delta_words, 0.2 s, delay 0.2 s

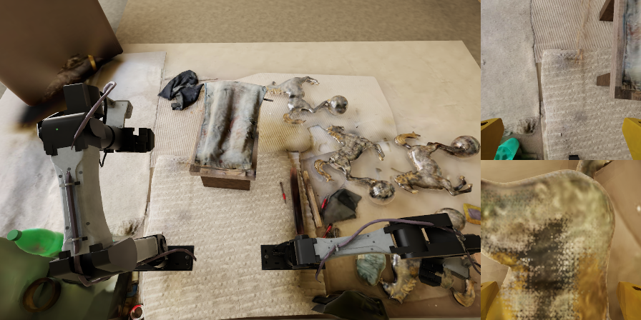R 686 978 69, 28 91 -30, -49 -14 -86, 94. L -311 573 364, 1 88 48, 100 0 -1, 94. Camera 1026, -1 88 47, 100 1 0

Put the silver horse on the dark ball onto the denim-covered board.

R right 6 down 7 near 2 tipaway 0 open 1 L right 0 tipaway 0 open 1
